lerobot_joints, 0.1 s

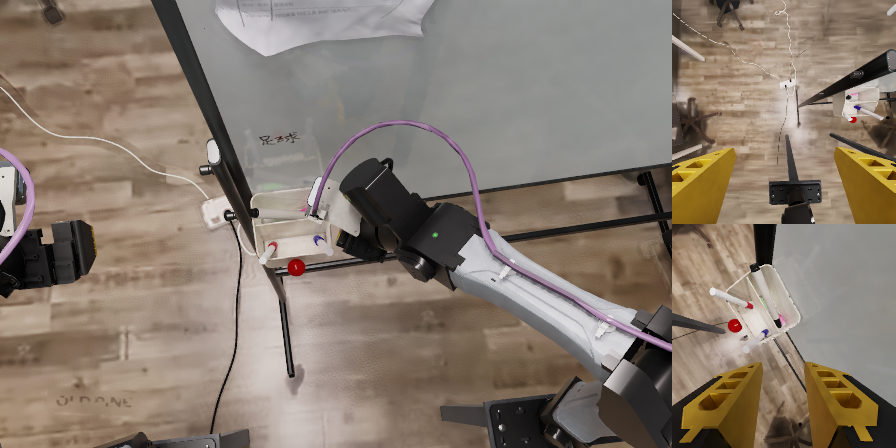R joints 42 96 71 -32 2 -23, 319 -29 1076, 43 34 -84, 85 -47 24, 38. L joints 12 78 98 -84 7 11, 277 348 1244, 45 -2 -89, -2 -100 2, 93. Camera 61 23 1914, 29 -3 -96, -11 -99 0
{"right_j1.pos": 42.2, "right_j2.pos": 95.8, "right_j3.pos": 71.4, "right_j4.pos": -32.4, "right_j5.pos": 1.6, "right_j6.pos": -23.2, "right_grip.pos": 40, "left_j1.pos": 12.0, "left_j2.pos": 78.4, "left_j3.pos": 98.4, "left_j4.pos": -84.3, "left_j5.pos": 6.7, "left_j6.pos": 11.2, "left_grip.pos": 100}

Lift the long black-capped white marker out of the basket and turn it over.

{"right_j1.pos": 45.4, "right_j2.pos": 102.9, "right_j3.pos": 77.2, "right_j4.pos": -26.9, "right_j5.pos": 0.4, "right_j6.pos": -30.2, "right_grip.pos": 35, "left_j1.pos": 12.0, "left_j2.pos": 78.4, "left_j3.pos": 98.4, "left_j4.pos": -84.3, "left_j5.pos": 6.7, "left_j6.pos": 11.2, "left_grip.pos": 100}
